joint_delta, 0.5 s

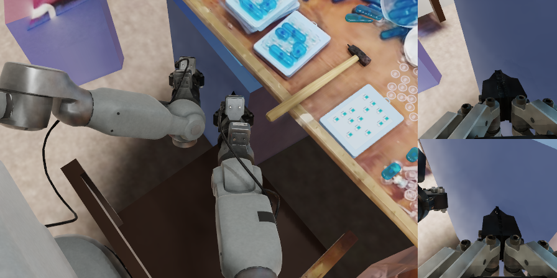R joints -21 82 -60 53 53 8 5, 551 206 -208, 57 69 -45, 77 -63 1, 0. L joints 35 -75 24 -38 -73 -26 -56, 548 402 -310, 49 68 -55, 81 -59 -1, 0. Camera 171 -198 777, 24 32 -92, 80 -60 0

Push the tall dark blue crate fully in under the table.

R502523504461502508491500 L495511504473508500500500
